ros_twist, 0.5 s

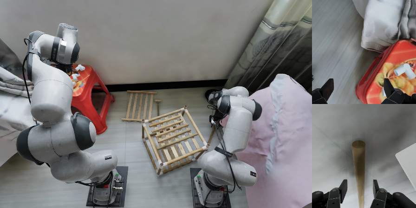R 449 -502 33, -59 14 -80, -45 -88 17, 50. L 411 563 616, -25 43 -87, 87 50 0, 89. Camera -170 26 1345, 54 0 -84, 2 -100 2

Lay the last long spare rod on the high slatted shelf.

right_twist: {linear: {x: -0.011, y: 0.004, z: -0.020}, angular: {x: 0.00, y: 0.00, z: 0.00}}
right_gripper: {position: 0.050}
left_twist: {linear: {x: 0.000, y: 0.000, z: 0.000}, angular: {x: 0.00, y: 0.00, z: 0.00}}
left_gripper: {position: 0.089}
